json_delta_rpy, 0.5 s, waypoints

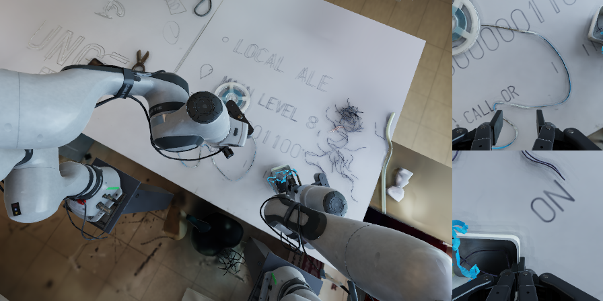R 324 -290 29, 10 10 -99, -70 -70 -14, 4. L 339 33 204, 9 -5 -100, -51 -86 0, 46. Camera 169 -73 943, 21 11 -97, 46 -89 0

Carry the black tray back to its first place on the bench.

{"right": {"position": {"x": -0.7, "y": 0.3, "z": 47.6}, "rotation": {"roll": -0.2, "pitch": -0.1, "yaw": -0.4}, "grip": 0.00}, "left": {"position": {"x": 0.0, "y": -0.1, "z": 0.1}, "rotation": {"roll": 0.0, "pitch": 0.1, "yaw": 0.1}, "grip": 0.50}}
